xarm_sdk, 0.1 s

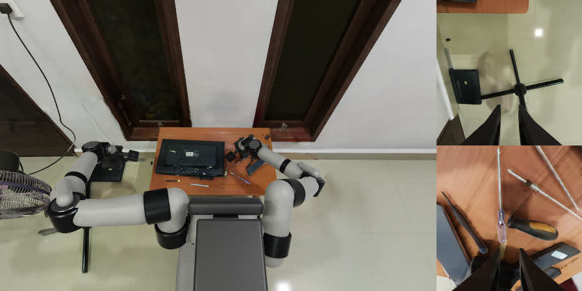R 489 -123 63, 18 -9 -98, 81 58 9, 18. L 322 463 223, 1 0 -100, -100 -1 -1, 17. Camera -192 20 1191, 54 0 -84, 1 -100 1
right.set_servo_cartesian([488.8, -123.0, 63.2, 174.5, 10.3, 124.7])
right.set_gripper_position(174)
left.set_servo_cartesian([321.8, 463.0, 223.5, -179.7, 0.3, -89.7])
left.set_gripper_position(163)

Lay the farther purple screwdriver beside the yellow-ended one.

right.set_servo_cartesian([490.2, -128.8, 55.7, 174.6, 11.4, 124.8])
right.set_gripper_position(189)
left.set_servo_cartesian([321.8, 463.0, 223.5, -179.6, 0.3, -89.7])
left.set_gripper_position(166)
